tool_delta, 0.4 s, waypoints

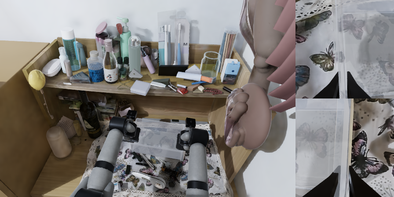R 190 744 535, -2 87 50, 99 9 -12, 10. L -58 745 578, 17 87 46, 97 -8 -22, 8. Camera 803, 1 65 76, 100 -2 0

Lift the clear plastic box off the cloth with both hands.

R513499484501509499495 L513502483500510501495
